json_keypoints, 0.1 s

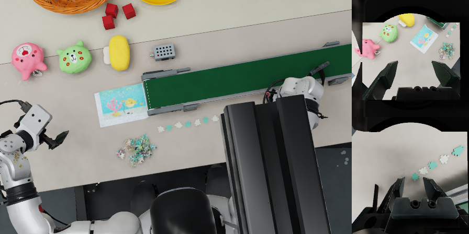R 255 -316 23, -2 0 -100, 58 81 -1, 41. L 300 279 155, 40 -49 -77, -77 -64 1, 76. Camera 89 7 1240, 15 -3 -99, -18 -98 0
{"right": {"points": [257.5, -315.3, 143.2, 237.4, -340.5, 23.7, 273.0, -291.0, 22.8]}, "left": {"points": [251.6, 337.6, 247.7, 263.3, 248.0, 155.3, 336.9, 309.7, 154.7]}}

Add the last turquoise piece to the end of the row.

{"right": {"points": [255.8, -313.1, 175.3, 220.6, -328.3, 54.8, 277.4, -272.4, 57.5]}, "left": {"points": [251.5, 337.6, 247.7, 263.3, 248.1, 155.2, 336.6, 309.7, 154.5]}}
